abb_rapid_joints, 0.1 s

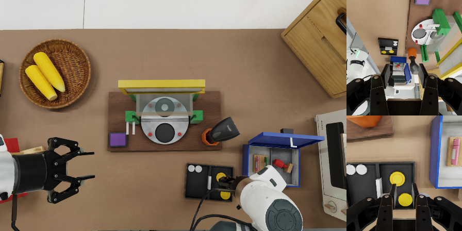R joints -35 -43 62 -148 43 120 5, 364 -183 91, 6 2 -100, -11 -99 -2, 28. L joints 18 -25 -17 -126 -46 98 -80, 437 225 311, 3 -60 -80, 100 5 0, 53. Camera 484 11 870, 13 1 -99, -1 -100 -1
T_ROB_R: MoveAbsJ [-35.5,-42.9,61.9,-147.8,42.6,120.0,4.9], vmax, fine, tool0;
T_ROB_R: g_MoveTo 27.9;
T_ROB_L: MoveAbsJ [17.6,-24.8,-17.3,-126.5,-45.6,98.1,-80.1], vmax, fine, tool0;
T_ROB_L: g_MoveTo 53.4;

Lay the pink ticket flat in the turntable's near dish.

T_ROB_R: MoveAbsJ [-34.1,-45.0,57.0,-153.2,43.2,124.5,-2.3], vmax, fine, tool0;
T_ROB_R: g_MoveTo 22.8;
T_ROB_L: g_MoveTo 53.5;
